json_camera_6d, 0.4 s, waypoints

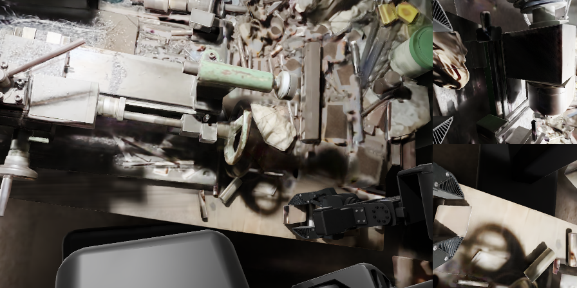R 182 160 875, -54 21 81, -15 -98 15, 52. L -544 19 533, 17 -63 76, 93 37 9, 108. Camera 858, 18 -18 -97
{"right": {"position": [0.182, 0.160, 0.875], "rotation": [-0.826, 0.042, -0.562, -0.151, -0.977, 0.150], "gripper": 0.052}, "left": {"position": [-0.544, 0.019, 0.533], "rotation": [0.337, -0.687, -0.644, 0.925, 0.368, 0.091], "gripper": 0.108}}

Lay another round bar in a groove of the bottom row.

{"right": {"position": [0.185, 0.159, 0.866], "rotation": [-0.831, 0.042, -0.555, -0.150, -0.977, 0.151], "gripper": 0.053}, "left": {"position": [-0.544, 0.019, 0.533], "rotation": [0.337, -0.687, -0.644, 0.925, 0.368, 0.091], "gripper": 0.108}}
